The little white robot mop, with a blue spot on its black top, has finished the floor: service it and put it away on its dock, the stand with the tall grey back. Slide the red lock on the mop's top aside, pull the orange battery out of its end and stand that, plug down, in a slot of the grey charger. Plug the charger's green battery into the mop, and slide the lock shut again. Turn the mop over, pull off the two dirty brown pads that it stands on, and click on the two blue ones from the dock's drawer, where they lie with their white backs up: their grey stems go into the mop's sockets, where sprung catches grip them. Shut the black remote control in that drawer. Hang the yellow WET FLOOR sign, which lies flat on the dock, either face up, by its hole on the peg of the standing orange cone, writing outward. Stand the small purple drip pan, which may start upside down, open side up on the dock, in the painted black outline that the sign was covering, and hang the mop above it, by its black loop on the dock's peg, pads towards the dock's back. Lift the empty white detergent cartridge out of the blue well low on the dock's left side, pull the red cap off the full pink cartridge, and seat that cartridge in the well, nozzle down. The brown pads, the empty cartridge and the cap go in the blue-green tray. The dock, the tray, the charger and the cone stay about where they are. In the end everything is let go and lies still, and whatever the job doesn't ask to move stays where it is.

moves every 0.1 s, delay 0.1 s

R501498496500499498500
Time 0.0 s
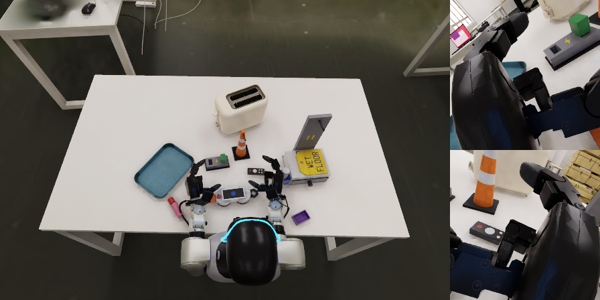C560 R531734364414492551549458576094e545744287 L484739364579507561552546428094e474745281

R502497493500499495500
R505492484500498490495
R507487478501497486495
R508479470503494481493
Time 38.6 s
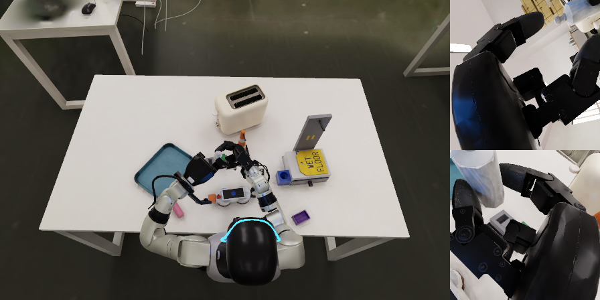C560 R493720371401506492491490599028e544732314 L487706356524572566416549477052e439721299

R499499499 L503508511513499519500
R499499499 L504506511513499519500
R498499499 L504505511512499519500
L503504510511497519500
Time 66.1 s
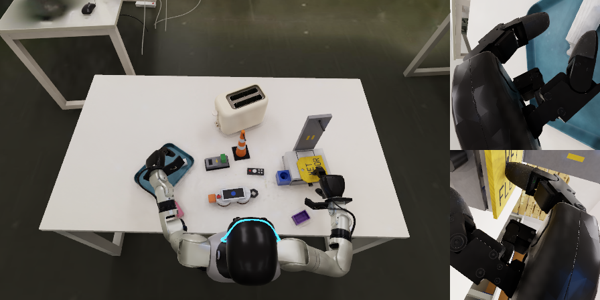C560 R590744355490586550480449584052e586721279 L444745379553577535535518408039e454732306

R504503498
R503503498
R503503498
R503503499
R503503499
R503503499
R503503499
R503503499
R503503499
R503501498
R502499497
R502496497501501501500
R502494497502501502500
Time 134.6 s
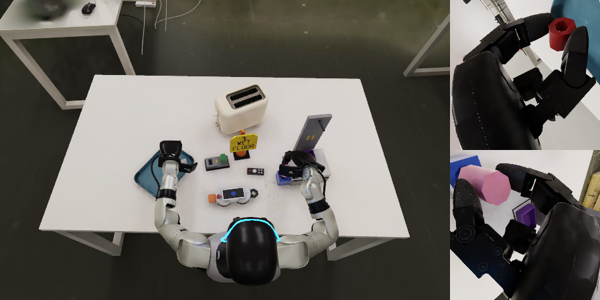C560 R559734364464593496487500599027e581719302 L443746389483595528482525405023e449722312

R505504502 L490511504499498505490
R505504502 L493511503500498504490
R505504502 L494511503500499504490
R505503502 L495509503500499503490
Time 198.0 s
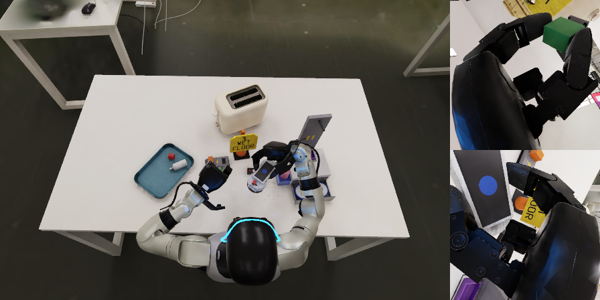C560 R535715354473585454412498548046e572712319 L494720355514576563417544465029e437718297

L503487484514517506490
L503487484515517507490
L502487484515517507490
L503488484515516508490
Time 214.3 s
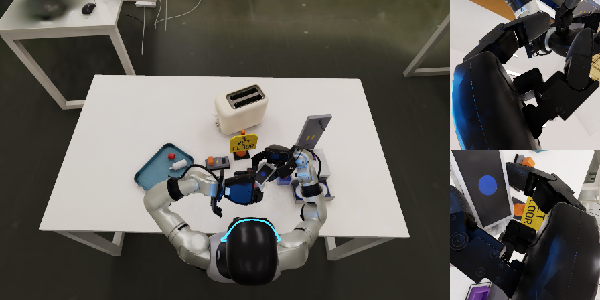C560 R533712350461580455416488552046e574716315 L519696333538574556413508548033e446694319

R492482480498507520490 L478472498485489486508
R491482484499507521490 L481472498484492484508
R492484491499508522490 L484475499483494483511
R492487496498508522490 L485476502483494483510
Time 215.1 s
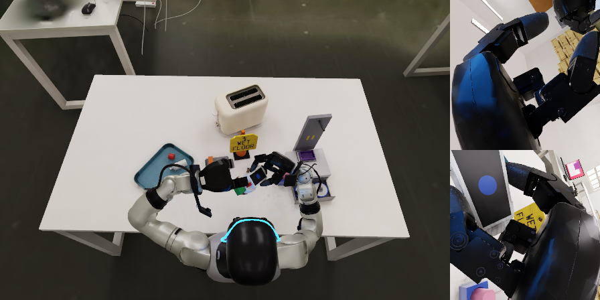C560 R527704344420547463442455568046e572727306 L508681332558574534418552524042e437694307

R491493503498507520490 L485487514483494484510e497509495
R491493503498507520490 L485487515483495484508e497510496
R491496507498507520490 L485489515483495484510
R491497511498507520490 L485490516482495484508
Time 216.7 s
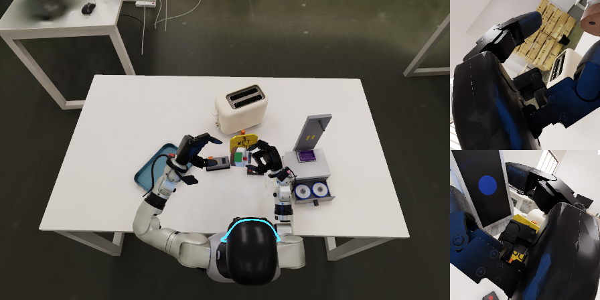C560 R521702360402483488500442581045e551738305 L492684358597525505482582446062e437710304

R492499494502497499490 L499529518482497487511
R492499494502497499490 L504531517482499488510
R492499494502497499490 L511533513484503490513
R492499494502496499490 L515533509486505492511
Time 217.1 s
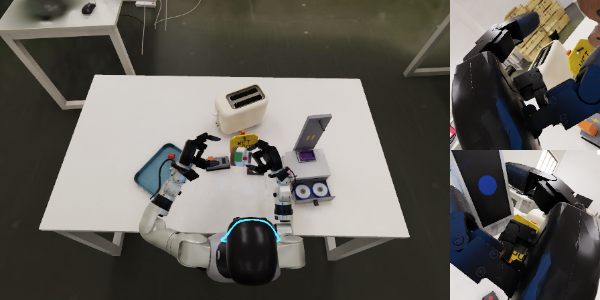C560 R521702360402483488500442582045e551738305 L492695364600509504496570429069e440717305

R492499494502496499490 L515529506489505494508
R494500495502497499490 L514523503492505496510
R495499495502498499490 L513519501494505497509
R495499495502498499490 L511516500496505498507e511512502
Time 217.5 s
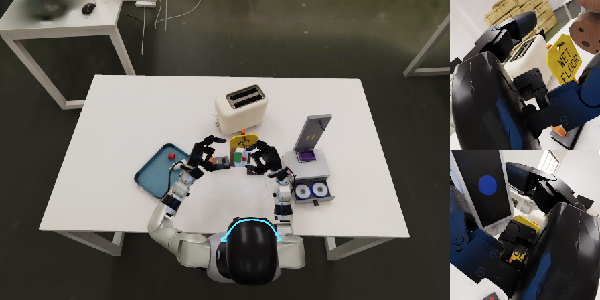C560 R520702360402484487499442581045e551738305 L498704366600500498499559420075e445723307

R495500496502498499490 L510513499497505499505
R495500496 L507510499498503500505
R495500496 L505507499499502501500
R495500496 L506507499499503501505
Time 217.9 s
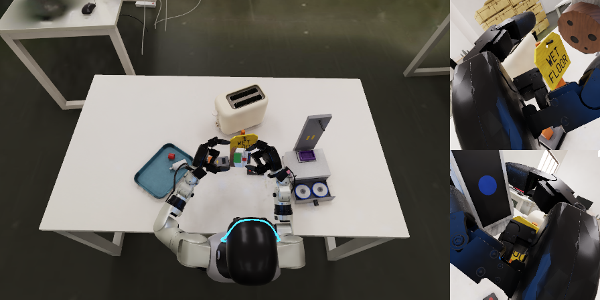C560 R520702360402484487499441581045e551738305 L501708367600495494498555416078e448726308

R495500496 L506507498499503500505
R495500496 L506507498500503500505
R495500496 L506505498500503500500
R495500496 L504504498
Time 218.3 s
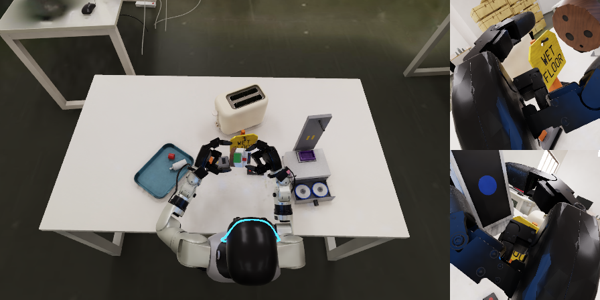C560 R520702360402484487499441581045e551738305 L503711367599492492498552415079e450727308

R496500497 L503502497
R498500498 L502500497502502502500
L502499497502502502500
L502499497502502502500
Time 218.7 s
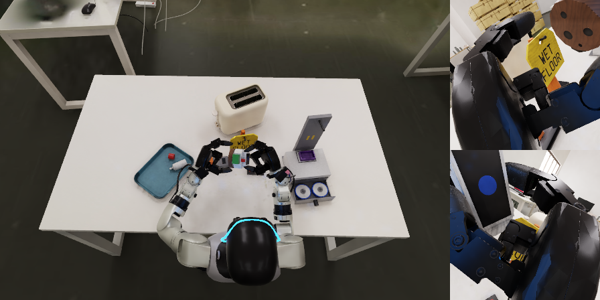C560 R519702359402485485497440580045e551738305 L503712367599492492497551414079e450728308

L502499497502502502500
L502499497
L502499497
L502498497
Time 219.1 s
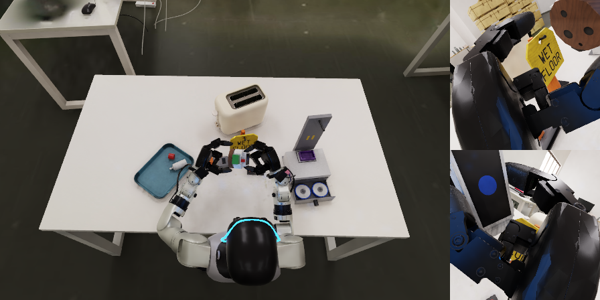C560 R519702359402485485497440580045e551738305 L503712367599492492497551414079e450728308

L502498497
L502498497
L502499497
L502499497
L502499497
L501499497
L501499497
L501499497
L501499497
L501499497
L501499498
hold
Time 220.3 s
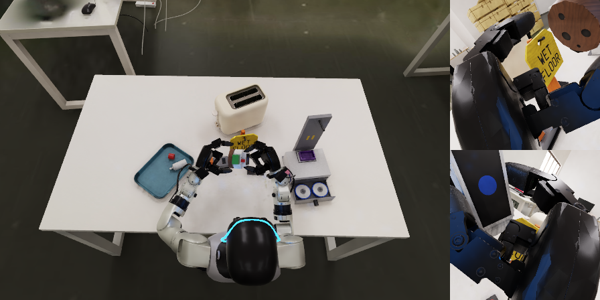C560 R519702359402485485497440580045e551738305 L504712367599493490495552415079e450727308

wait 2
L504499499501500500500
L508499498502499500500
L508499499
L509499499
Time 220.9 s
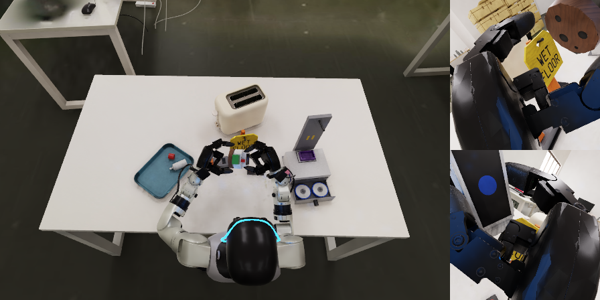C560 R519702359402485485497440580045e551738305 L505712366599494491495554416079e451728309

L508499499501500499500
L509499499
L508499499
L508499499
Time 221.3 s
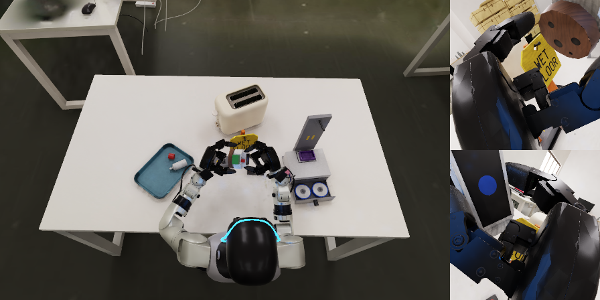C560 R519702359402485485497440580045e551738305 L507712366599494491496555416079e452728309

L508499499
L506500500500500500460
L504500500500500500460
L502500500500500500460
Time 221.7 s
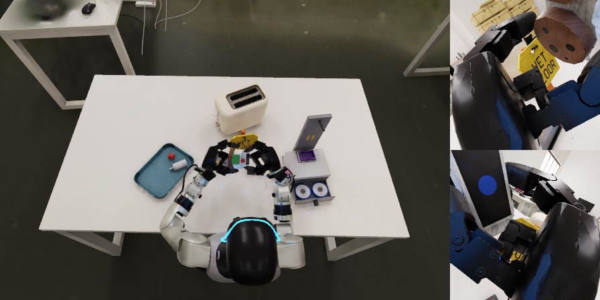C560 R519702359402485485497440580045e551738305 L509711366599494491496555417068e453728310

L501500500500500500460
L501500500500500500460
L501500500500500499460
L501500500
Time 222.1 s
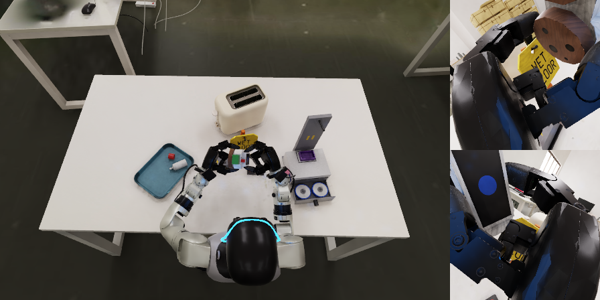C560 R519702359402485485497440580045e551738305 L509711366599494491496555417063e453728310

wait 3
L499500501
L498501501
L493501502
L489502502
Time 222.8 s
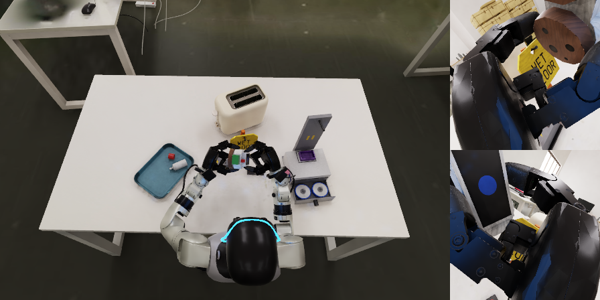C560 R519702359402485485497440580045e551738305 L509711366599493490496556417063e453729310

L485502503
L482503505
R502499501 L479504504498498501490
L478504500497497502490
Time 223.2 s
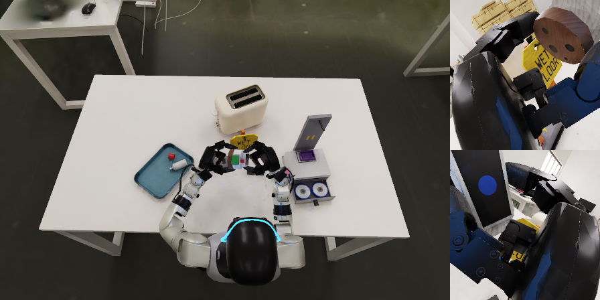C560 R519702359402485485497440580045e551738305 L505712366599495490495556417063e451728308

L473503492496495506490
L470502485495494508490
L468502480493492511490
L469500477493492512490
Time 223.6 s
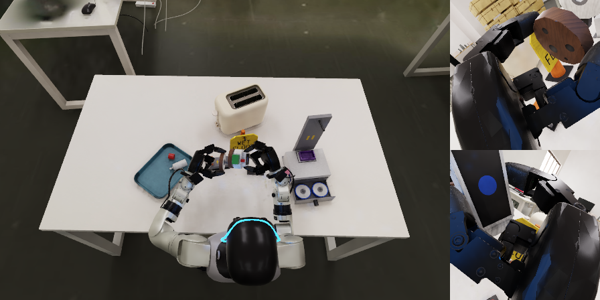C560 R519702359402484485497440580045e551738305 L495716363600504497495551414063e444725302

L475499482494493510490
L474501484494493510490
L469504486493491511490
L474503490494492509490
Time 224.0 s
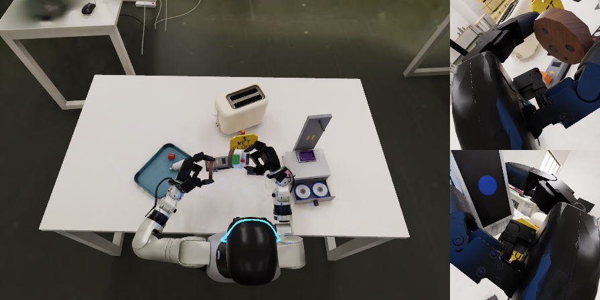C560 R519702359402485485497440580045e551738304 L485718356598519504496542409063e435717291

L474504495495491510490
L469508498494490512490
L473508499494492511490
L472507501495492510490
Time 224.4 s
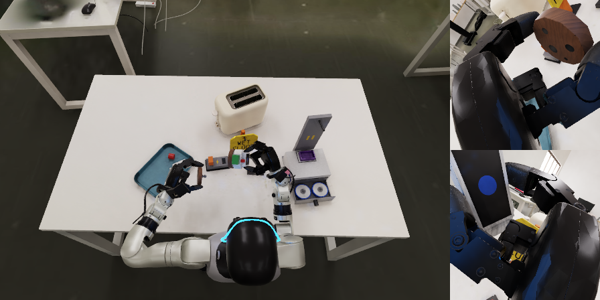C560 R519702359402485485497440580045e551738304 L475722352593534511499534406063e431708284

L466510502494490513490e498484490
L470510502494491511490e499487492
L470508503495490512490
L465511503494489515490
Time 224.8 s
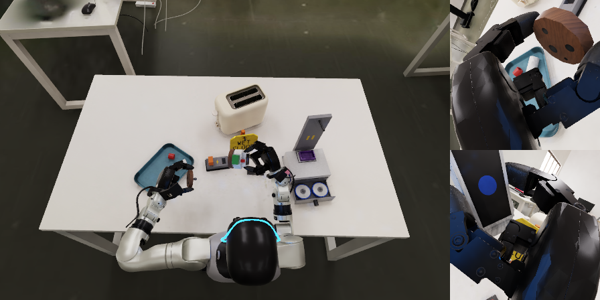C560 R519702359402485485497440580045e551738304 L466726351587546516503527404063e431702281

L469510502495491513490
L468509504495491513490
L464512504494489515490
L469511503494491513490
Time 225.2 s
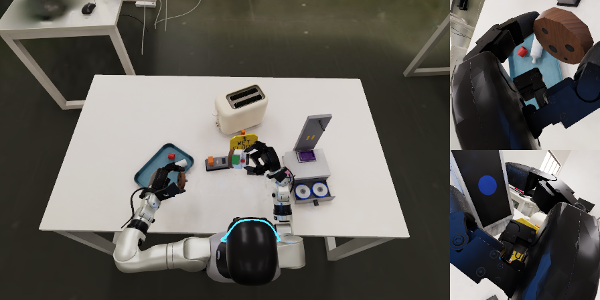C560 R519702359402485485497440580045e551738304 L456730351578559519509521403063e431698280

L468513507495490513490
L465515511494490514490
L466518509493490514490
L465522510492489514490
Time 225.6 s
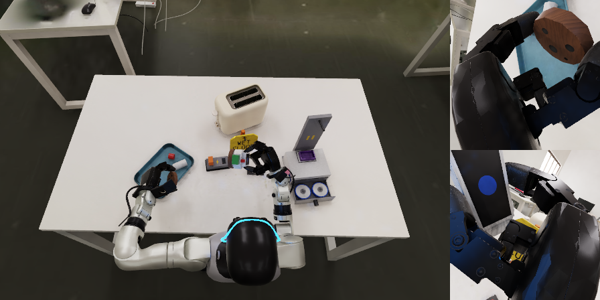C560 R519702359402485485497440580045e551738304 L447733354567571522514517403063e431697282

L464524513491489514490
L463523515492489514490
L463527511491489514490
L466525508492490513490
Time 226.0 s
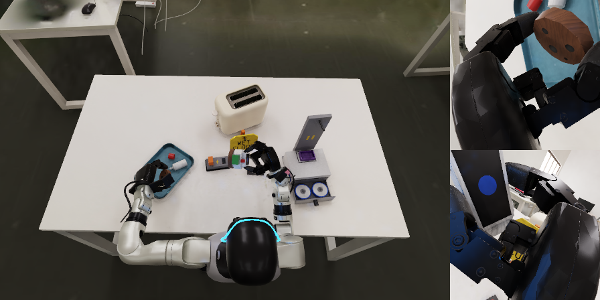C560 R519702359402485485497440580045e551738304 L439740359555580522521513403063e431702286

L471522508493492511490
L476515503495493508490
L480513501497494506490
L484512501498495505490
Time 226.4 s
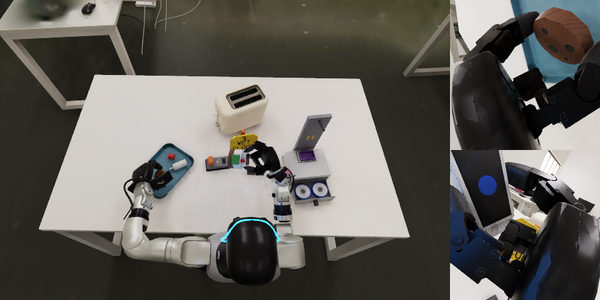C560 R519702359402485485497440580045e551738304 L433747362546586520525509404063e432707291

L486511502498496504490
L487508502499497504490
L489504500499497503490
L491504500500497502490
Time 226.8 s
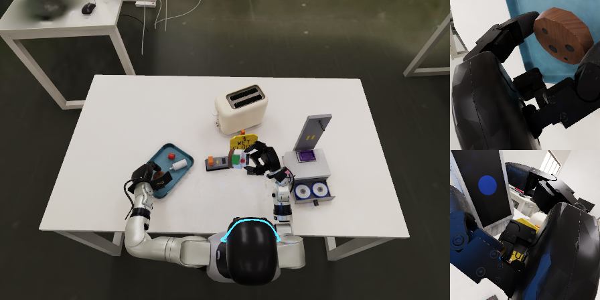C560 R519702359402485485497440580045e551738304 L431751362543588519527507404063e433709292

L492504499500498502490
L491506500500498502490
L492503500500498502490
L492502500500497502490
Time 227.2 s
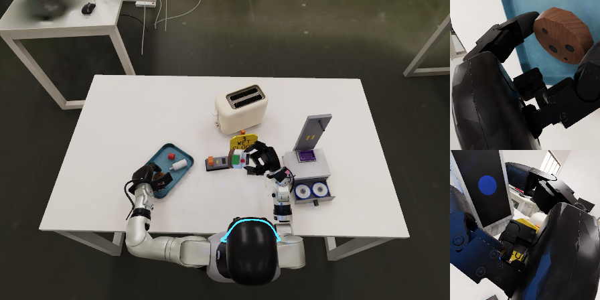C560 R519702359402485485497440580045e551738304 L430753362543588519527507404063e433711293

L492501499501498502490
L492501500501498502490
L492500499
L492500499500497502490
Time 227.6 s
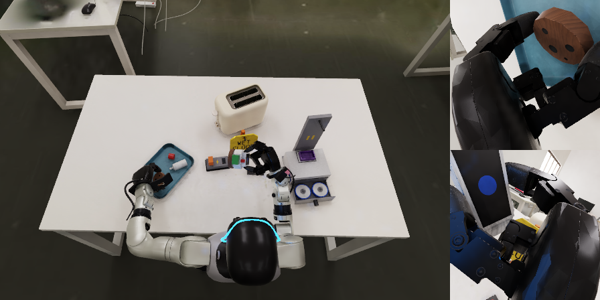C560 R519702359402485485497440580045e551738304 L430754362543588519527508404063e433711293

L492498499500497502490
L492498499
L493498499
L493498499
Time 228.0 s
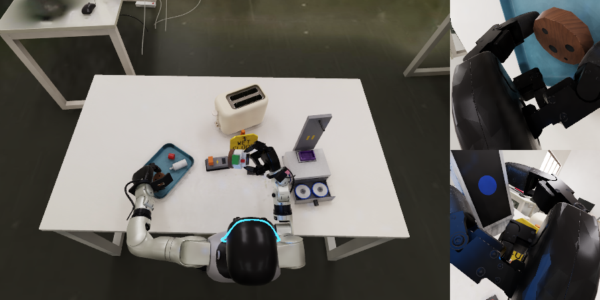C560 R519702359402485485497440580045e551738304 L430754362543588519528508404063e433711293

L493498499
L493498499
L492498499
L492498499
L492498499
L492498499
L492498499
L493498499
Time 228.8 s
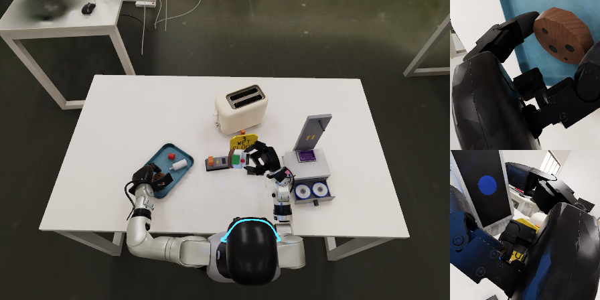C560 R519702359402485485497440580045e551738304 L430754362542589519528508404063e433711293

L495499500
L496499500
L497499500
L498499500
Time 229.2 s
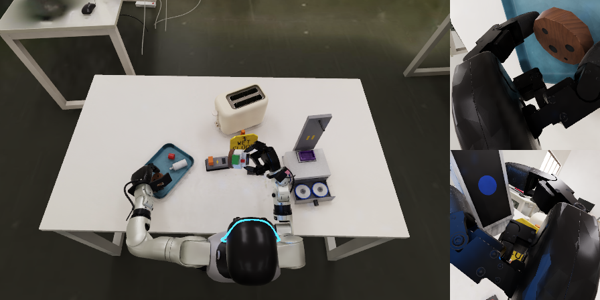C560 R519702359402485485497440580045e551738304 L429754362541589520529508405063e433711293

hold
hold
L499499500
L499499500
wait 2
L499499500500500500521
L499499500500500500521
L499495500500500500518
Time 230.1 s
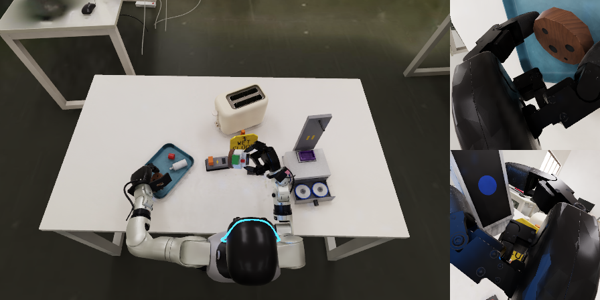C560 R519702359402485485497440580045e551738304 L429754362541589520530508405065e433711293

L499491500500500500512
L501483499500501499508
L504477498501502497506
L512472497504505493506
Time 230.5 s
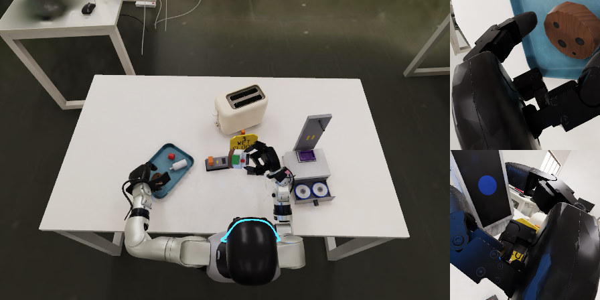C560 R519702359402485485497440580045e551738304 L427750362539590520529509405074e433709292

L520470497506507490505
L530469499510510487505
L538471499513512484505
L540471499514512483505
